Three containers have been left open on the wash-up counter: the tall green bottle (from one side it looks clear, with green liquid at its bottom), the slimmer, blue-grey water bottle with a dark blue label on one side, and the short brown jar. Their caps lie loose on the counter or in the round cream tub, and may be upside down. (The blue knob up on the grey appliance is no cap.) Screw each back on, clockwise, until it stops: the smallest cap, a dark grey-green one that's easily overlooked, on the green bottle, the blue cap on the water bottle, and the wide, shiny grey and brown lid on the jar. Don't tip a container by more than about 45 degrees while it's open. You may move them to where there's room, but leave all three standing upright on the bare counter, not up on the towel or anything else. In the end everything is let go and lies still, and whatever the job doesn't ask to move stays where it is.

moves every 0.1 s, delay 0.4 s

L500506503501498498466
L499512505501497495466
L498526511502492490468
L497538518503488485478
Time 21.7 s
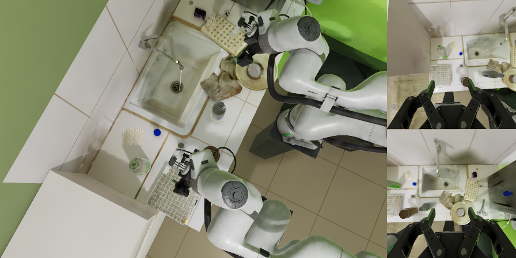C581 R540788367459589522544498590091e666743286 L487787260459588523548499588091e609743174

L495554526503480480487
L492566532502473476500
L490575535500465474500
L488580537498459473500
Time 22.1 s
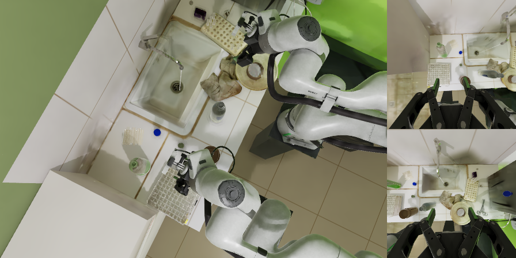C581 R540788367459589522544498590091e666743286 L487792261464591523543495590060e606740176

L487579539496453475500
L487578541495450477500
L489576542495450481500
L490575542496451484500
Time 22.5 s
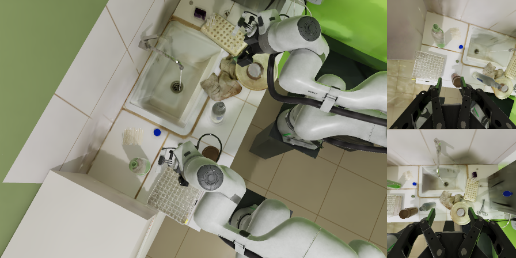C581 R540788367459589522544498590091e666743286 L488813268480597515511487598056e594728188

L491573541497455488500
L491570538497459492500
L492565534498466495500
L493561532500471497500
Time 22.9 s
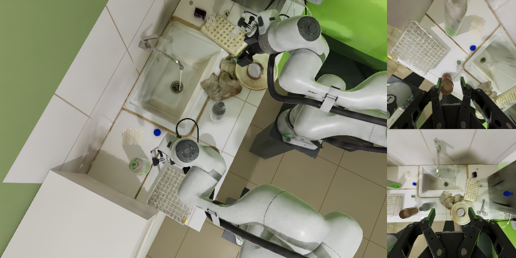C581 R540788367459589522544498590091e666743286 L486837277495600503460495592056e573719207

L494556527501478499500
L495553523501483500500
L495546519501488500500
L495540515501492500500
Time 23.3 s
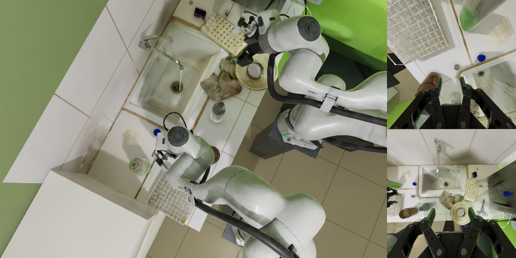C581 R540788367459589522544498590091e666743286 L486857285500600499429501571056e549718218

L494530512501495500500
L495522510501497500500
L495511508
L495504507
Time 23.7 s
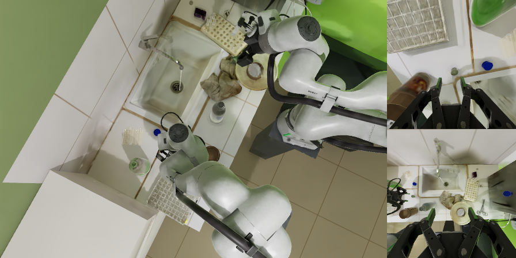C581 R540788367459589522544498590091e666743286 L486872289501600499420501560056e532722222

L495499506
L495498506
L496497505
L496498504
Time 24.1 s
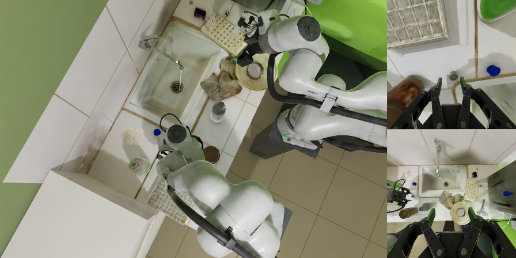C581 R540788367459589522544498590091e666743286 L486878290503600500419502558056e524726224

L497498504
L498499502
hold
hold
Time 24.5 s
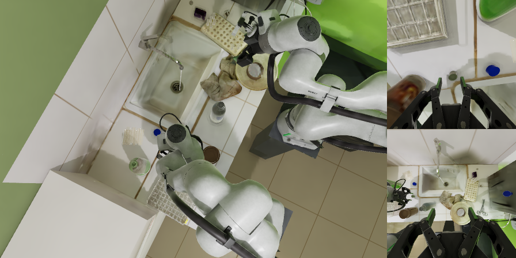C581 R540788367459589522544498590091e666743286 L485877291502600500419501558056e524726224

hold
hold
hold
hold
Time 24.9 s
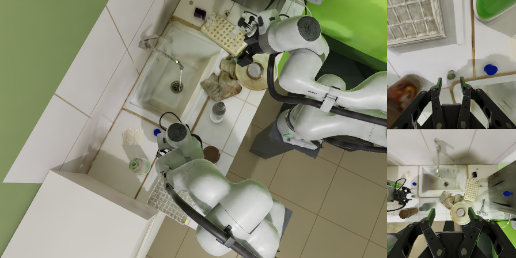C581 R540788367459589522544498590091e666743286 L484877291501600500419501558056e524726225

L500501500
L500502500
L500506500
L500509500
L501513500
L501515501
L501515501
L500514502
L499511502
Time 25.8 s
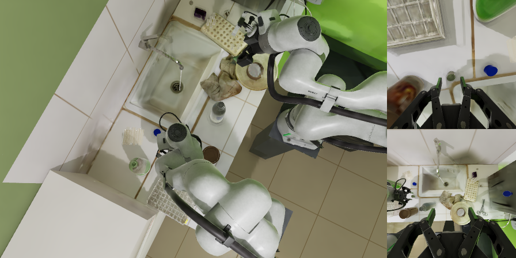C581 R540788367459589522544498590091e666743286 L484879291500600500419500558056e523727225

L499509503
L499505503
L499503503
L499502502
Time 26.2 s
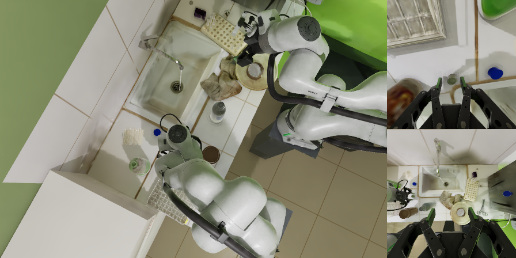C581 R540788367459589522544498590091e666743286 L485883290500600500419500558056e520728227

L499501502
L499501501500500500460
L499501501500500500460
L499501501500500500460
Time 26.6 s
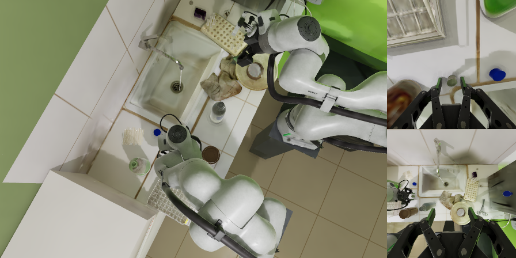C581 R540788367459589522544498590091e666743286 L484884291501600500419500558056e519729227

L500501501500500500460
L500500500500500500465
L500500500500500500473
L500500500500500500473
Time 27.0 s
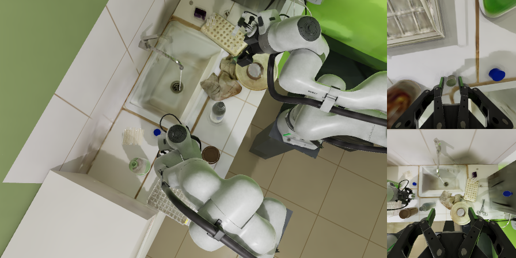C581 R540788367459589522544498590091e666743286 L484884291500600500419500558035e519729227

L500500500500500500473
hold
hold
hold
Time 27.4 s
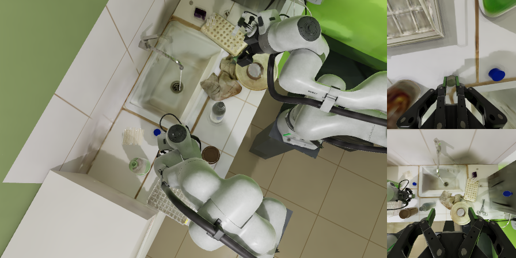C581 R540788367459589522544498590091e666742287 L484884291500600500419500558027e519729227

hold
R496503496498498499500 L500494500
R491506492496495497500 L500489500
R480514481492489494500 L499476499
R470520472488484492500 L499465497
R456527461482477490500 L496450492499499500490
R445530454478472489500 L492439486
R437533450475469491500 L486433480498497501490
R433535450474468493500 L482432476497496501490
R431536450475468498500 L478431472497495501490
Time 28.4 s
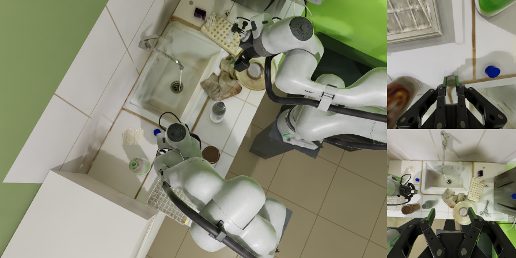C581 R535794360462592510533503594091e662737295 L483879293501600502418500557027e523727226

R431536451477469502500 L475431471497495501490
R430535452479470508500 L471430470498494500490
R429535453480472513500 L468430469498493499490
R428536453482474519500 L465431468499491499490
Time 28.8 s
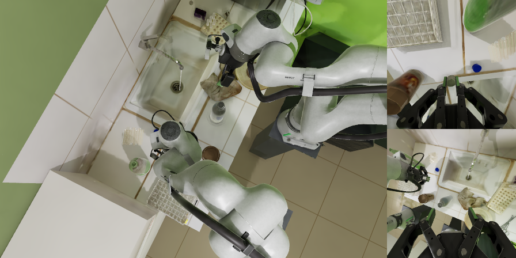C581 R519805343469592476504527596091e648725313 L477861290499600501415499552027e535721221

R428537454484476523500 L463432468500491498490
R428538455487479528500 L463436469501491497490
R429539455488481531500 L464439471501491497490
R431539455490483535500 L466447473502491496490
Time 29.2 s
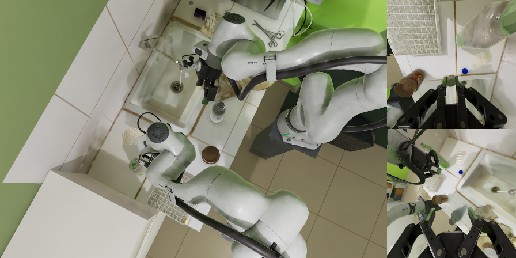C581 R501816325472579445472548583091e624718324 L465841283497600498411498545027e546718216

R432539456491484537500 L467454476502491496490
R434539458492487539500 L473470480502492496490
R436538459493489540500 L477483484502493496490
R440536460495492539500 L485500490502495495490
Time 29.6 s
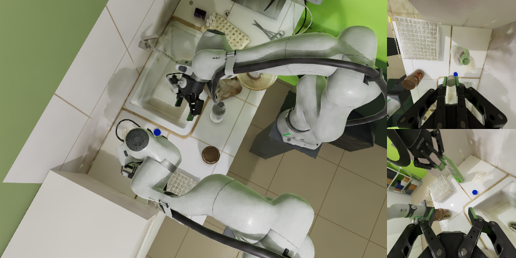C581 R483826309463558428443547567091e599719322 L451822274496600498406497534027e549717214

R443533463495494537500 L490510494502496495490
R448527465496496531500 L496515497501498496490
R452521467496497527500 L499515500501499497490
R459514470497498520500 L500510501
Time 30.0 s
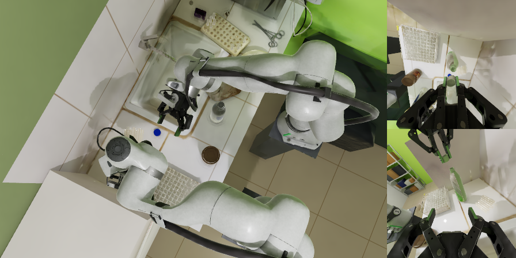C581 R468837295453535419422526556091e575727315 L442814268496600499403497526027e547717213

R464508473498499515500 L500505501
R471503480498500510500 L501502500
R477498485498500507500
R483496493499500505500
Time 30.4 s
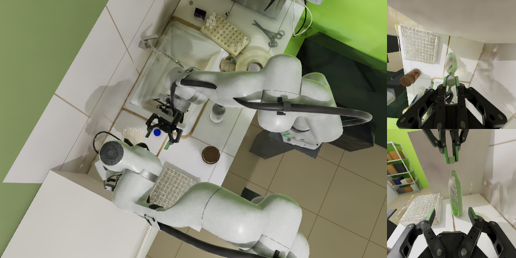C581 R456846283449520416415507553091e559737310 L441819267499600499403499524027e544718213

R488495498499501504500
R491495501499501503500
R492496501499501503500
R493496501499501503500
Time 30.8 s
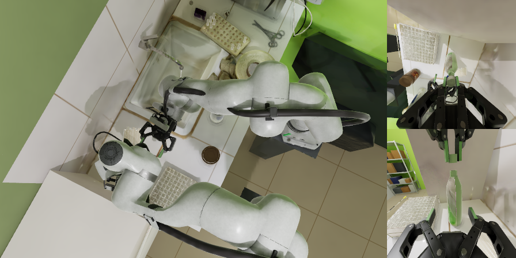C581 R451848277449516416415503552091e554742308 L441819267499600500403500524027e543718213

R493496501499501503500 L502500501
R494497501 L502500501
R496498501 L502500501
R498499500
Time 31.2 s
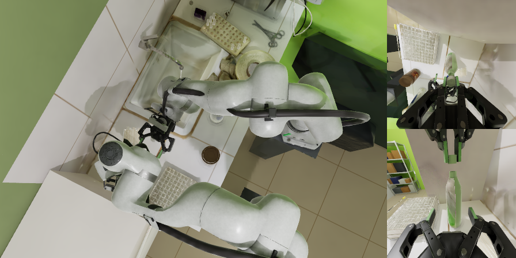C581 R450847277449516416415502552091e554742308 L441819267499600499403500524027e543718213

hold
hold
hold
hold
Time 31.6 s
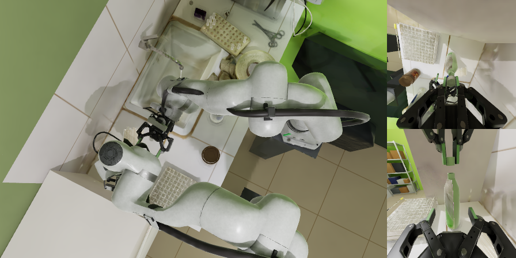C581 R448847278448515416415500553091e553743309 L441819267500600500403500523027e543718213

hold
hold
R499500499
R497500497
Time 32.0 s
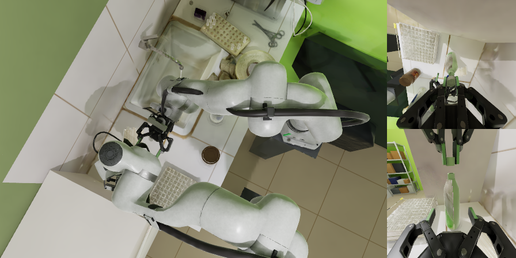C581 R448847277448514416415500553091e553743309 L441819267500600500403500524027e543718213

R494501492
R491502488
R488505483
R485507480
R483509478
R483509477503500498500
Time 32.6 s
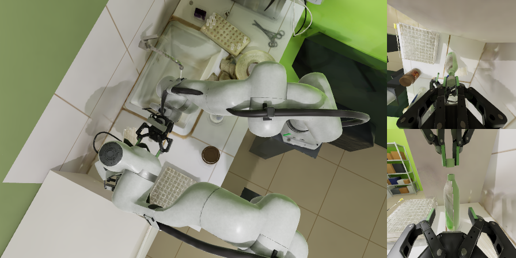C581 R447846276448513416415500553091e553744308 L441819267500600500403500524027e543718213

R484509478503500498500
R485509479503501498500
R487508482502501498500
R489508485502501497500
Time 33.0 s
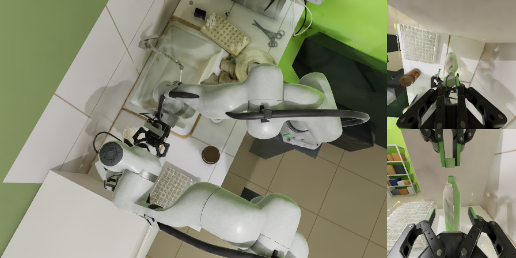C581 R443846270448511415415500552091e551745307 L441819267500600500403500524027e543718213

R491508489502501497500e498506486
R493507492502501497500e499504486
R495506495503501497500
R497505497503500497500
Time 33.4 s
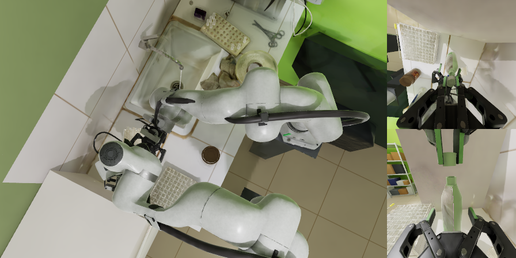C581 R440847265448511415415499552091e550748305 L441819267500600500403500524027e544718213

R497504499502500497500
R497503500502501497500
R498504500502501497460
R498503499502500497460
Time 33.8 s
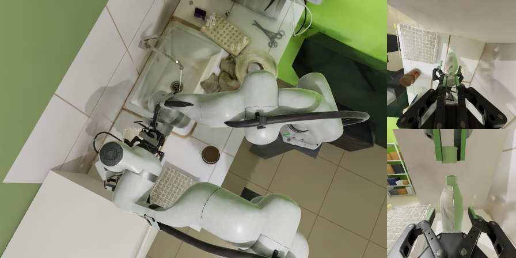C581 R439848263448511415415499552091e549749303 L441819267500600500403500524027e544718213

R499502498502500498460
R499501499501500499460
R500501500500500499460
R501501501500500500460
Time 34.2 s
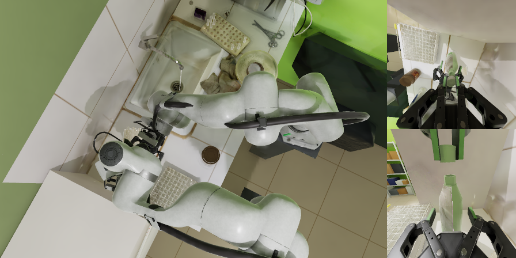C581 R438849263448513416415500553079e549749302 L441819267500600500403500524027e544718213

R501501501500500500460
R501501501500500500460
R501501501500500500460
hold
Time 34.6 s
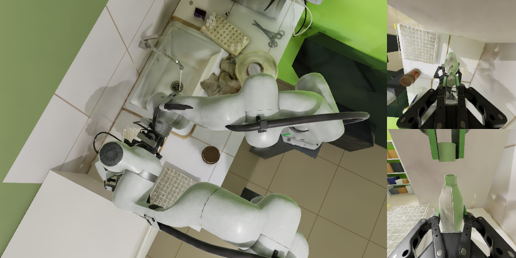C581 R438849262448514416415500553058e549749301 L441819267500600500403500524027e543718213

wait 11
L499501500
L498502500
L496505499
L495508499
L495511499
L495514500
L496516500
L497516500
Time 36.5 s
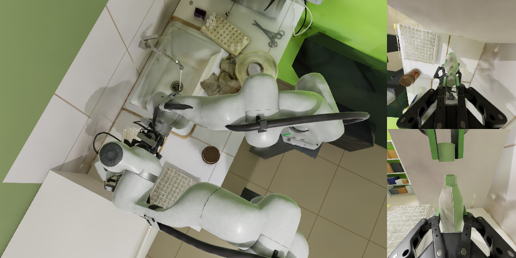C581 R438849263448514416415500553057e549749301 L441819267500600500403500524027e543718213

L497516499
L497518499
L498520499
L498523499
